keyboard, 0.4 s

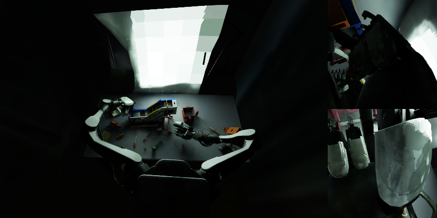R 102 1079 561, -66 -29 69, 22 -96 -19, 21, tips 30 94 73, 33 47 77, 27 73 8, 43 70 -3, 56 69 -17. L -246 1117 662, 35 84 -41, 50 20 84, 0, tips 28 -81 75, 28 -54 76, 22 -72 16, 38 -71 6, 54 -70 -5. Camera 1221, 1 84 54, 100 -2 0

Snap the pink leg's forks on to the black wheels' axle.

R> a22 f25 s5 k4 e12 l8 x13 thumb 0 -4 -1 index 0 4 -2
